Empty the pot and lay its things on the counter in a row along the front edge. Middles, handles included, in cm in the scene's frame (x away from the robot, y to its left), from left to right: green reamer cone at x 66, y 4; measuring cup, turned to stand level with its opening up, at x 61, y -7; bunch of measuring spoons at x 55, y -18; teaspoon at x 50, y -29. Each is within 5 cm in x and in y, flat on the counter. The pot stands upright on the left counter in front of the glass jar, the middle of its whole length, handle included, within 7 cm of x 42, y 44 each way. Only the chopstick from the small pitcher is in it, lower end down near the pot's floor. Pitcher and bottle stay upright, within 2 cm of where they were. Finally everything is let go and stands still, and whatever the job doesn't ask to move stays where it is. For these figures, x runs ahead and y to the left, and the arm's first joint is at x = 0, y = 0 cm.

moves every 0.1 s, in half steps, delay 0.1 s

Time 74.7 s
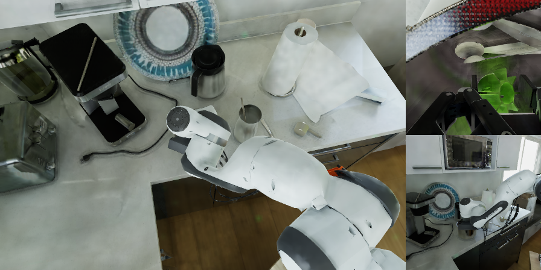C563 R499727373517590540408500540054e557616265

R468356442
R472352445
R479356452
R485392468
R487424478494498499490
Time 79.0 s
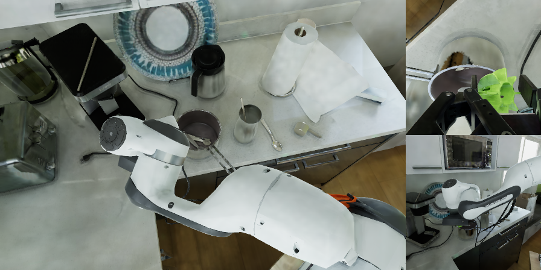C563 R473695342520591537411501545054e556610251

R471590496502510502490
R481598507504508501490
R488600514505506503490
R492602517506504503490
R497574519506502503490
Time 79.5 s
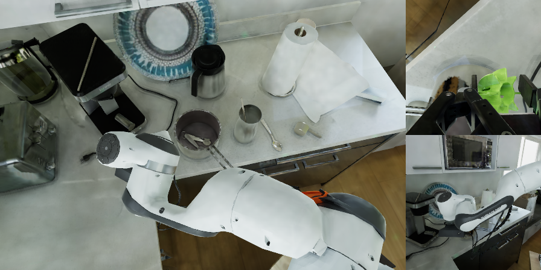C563 R469712339522591535413503548054e550615254

R500566518506502503490
R500556516506502503490
R500554514508502503490
R498544512508502503490
R498542512508502503490
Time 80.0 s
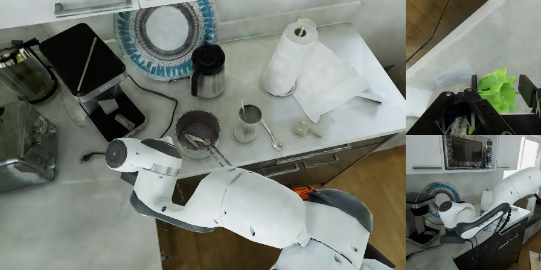C563 R469722340522591535413503548054e547617256

R498536512506502503490
R498534512506502503490
R497530510506502503490
R497528510506502503490
R497528510506502503490
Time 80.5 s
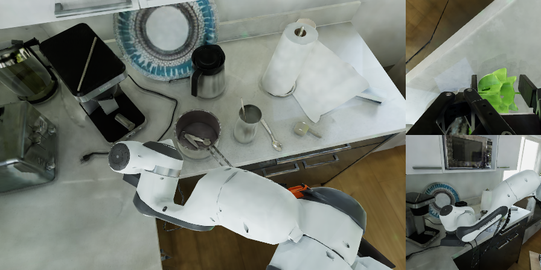C563 R470727341523591535413503549054e546619257

R497526510508502503490
R497524510508502503490
R497524510506502503490
R497520508506502503518
R497516508506502503518
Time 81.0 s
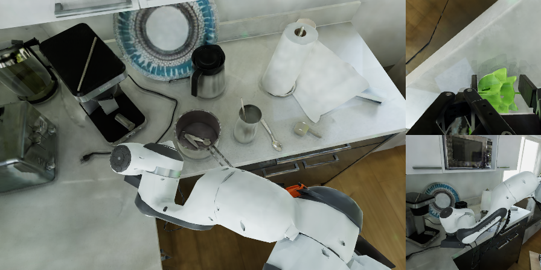C563 R470729341523591535413503549054e545620258

R495512509506502503518
R495510509506502503512
R495510509506502503500
R497510506506502503500
R499508504
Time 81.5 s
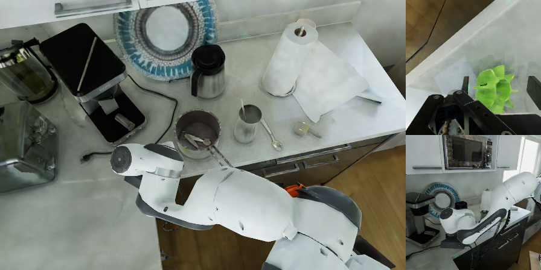C563 R469730342522591536413502549072e545620258

R500504502
hold
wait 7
R499486496
R499472494498498500500
R497434490496498503500
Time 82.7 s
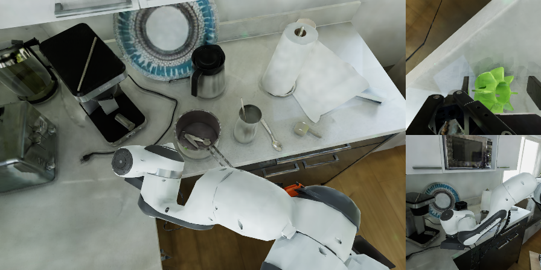C563 R469731343522590538413500550072e545620258

R494402485493498505500
R497368478489496506500
R498348472485496506500
R517356477479494509491
R534374483475494511491
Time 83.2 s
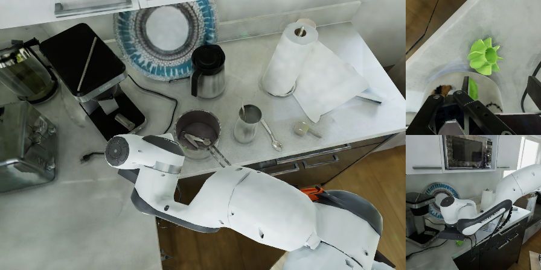C563 R468712342517591537413496550071e551614255

R558414496472492516494
R573446504470490518500
R586480506468490519490
R588498508470490520490
R586510508473488522491
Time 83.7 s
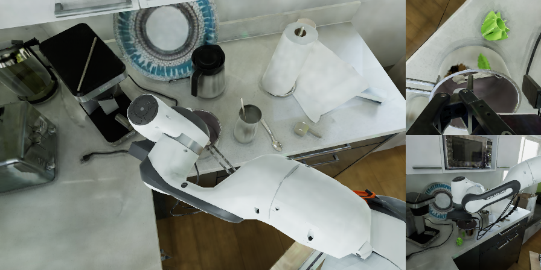C563 R479697345507597524413494549057e562608252

R584512511473488524500
R584512511473488524490
R583510513475490524490
R579508513477490523492
R570508511479490523500
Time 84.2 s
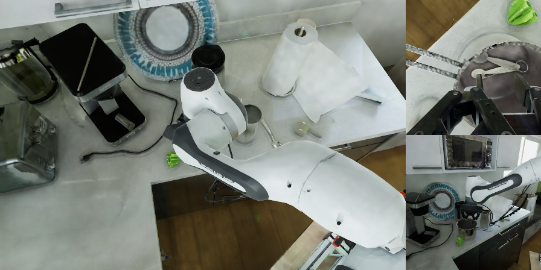C563 R496699350494599509412491547042e570605251

R549504505483490521500
R540502500484490518493
R532500498486492516493
R528500496486492514495
R525498494487492512500
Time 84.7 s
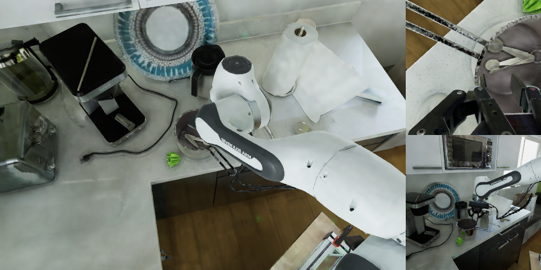C563 R507701354485599501412486546035e573605252

R519498493487492512500
R511496490489494510500
R507498491489494510500
R507498493491494509500
R509498495491492509500
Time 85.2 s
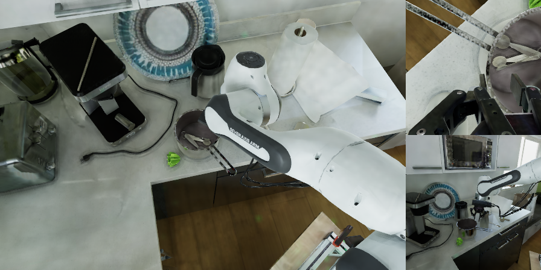C563 R512701355481598497412485546035e575605253

R512498496489492510500
R507498493491494509500
R499498494493494507500
R493498493493494507500
R491498491493494505500
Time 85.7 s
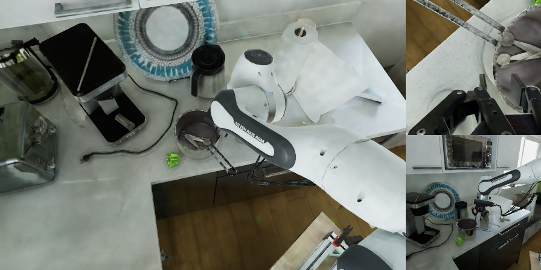C563 R515701356480598495412484546035e575605254

R489498491495494505500
R489496493495494505500
R492496497497496505500
R494496499
R496496503
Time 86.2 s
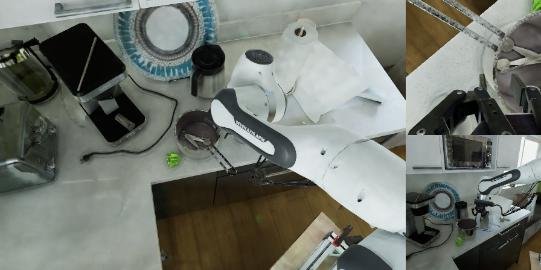C563 R514701354478597492412483544035e575605254

R497498505
R497500505
R496502503
R498504500
hold
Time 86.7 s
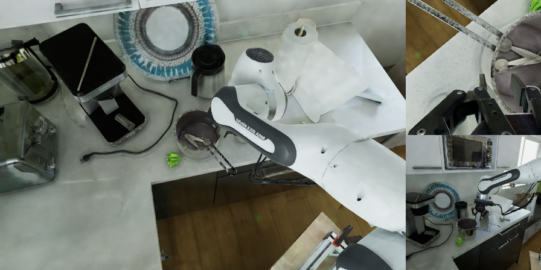C563 R514701355477597492412483544035e575605254

hold
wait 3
R500508500
R498518500
R496536499
R494552499
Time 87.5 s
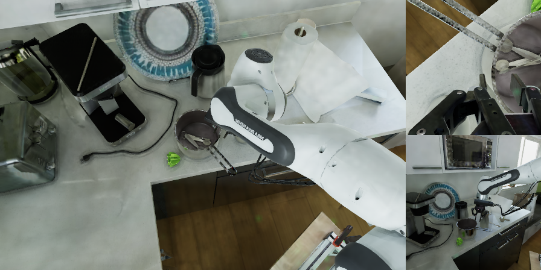C563 R514702355478597491412484544035e575605255

R492556497
R492554497
R493544495
R493534495
R495524495
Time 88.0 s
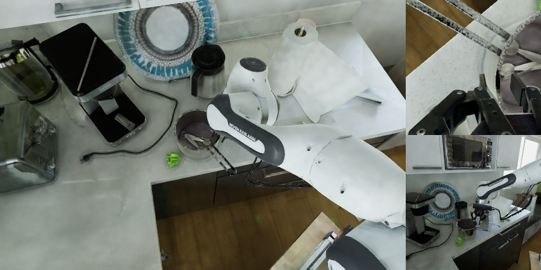C563 R512710355478597491412485544035e573607257

R495520497
R497516496
R497516496
R497512496502500502464
R497510496502500502464
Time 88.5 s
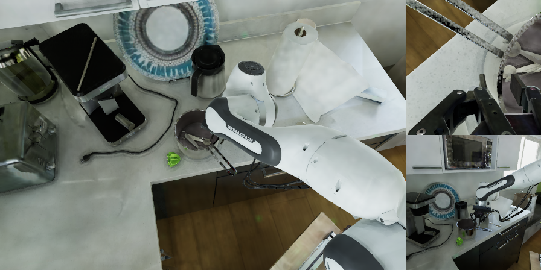C563 R512713354478597491412485544034e572607258

R499506496502500502468
R499502496502500502477
R499502496502500502486
R499502496502500502489
R499502496502500502489
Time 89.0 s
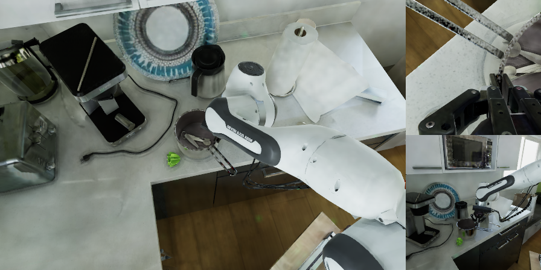C563 R512713354478597491412485545011e572607258

R499502496502500502489
R501502496
R501502496
R501492496
R501480496
R501446494
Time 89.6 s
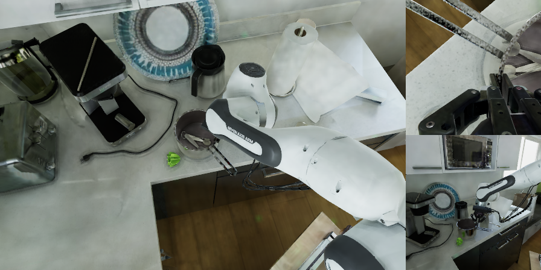C563 R512713355478597492412483545011e572607257

R501412496
R501380496
R502356498
R505366503
R507384507
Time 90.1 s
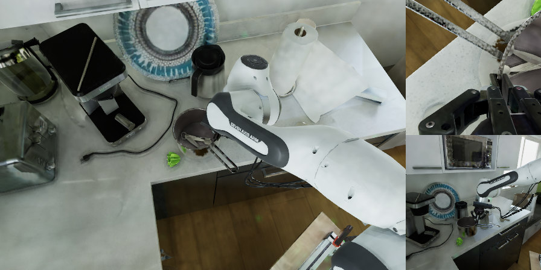C563 R511703353476597491411482543011e574605255

R509418509
R509444509501504496490
R510458511499506496490
R510462511499506494490
R510462511499506496490
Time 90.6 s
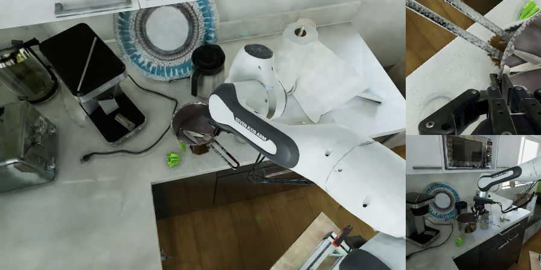C563 R510696353475597491411481542011e576604252

R508462511501506496490
R506464511
R503472508
R502484502
R502496500
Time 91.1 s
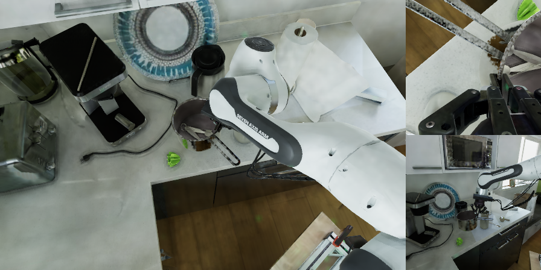C563 R511691354477597492412483544011e576604252

R502504498
R502506498
R500506498
R500506498
R497506496
R495504495
R484504486500498500490
R470502476500496500490
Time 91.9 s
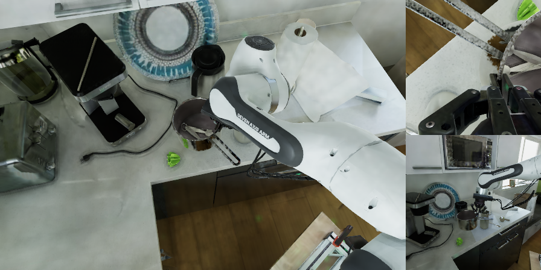C563 R512691354477597492412483545011e576604252

R450502458502494502490
R436500444502494502490
R427498435504492501490
R424496434505494503490
R427496435506494503490
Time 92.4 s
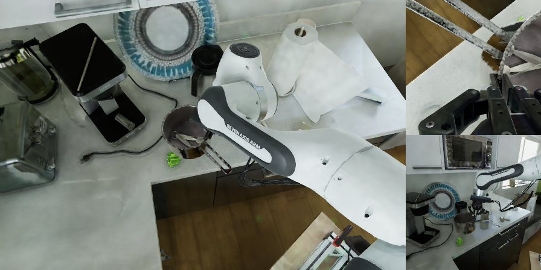C563 R502691346478597490410484541011e575604250

R429498437507494505490
R431498439507494505490
R431498439507494505490
R431498439507494505490
R431498439507494505490
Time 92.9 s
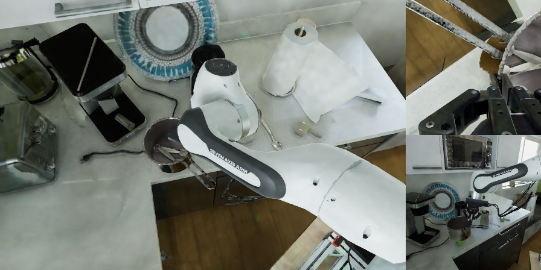C563 R488691334477597490409482536011e574603247

R433500437507494505490
R432500435506494503490
R434502434506494503490
R436502432506494503490
R438502432505496505490
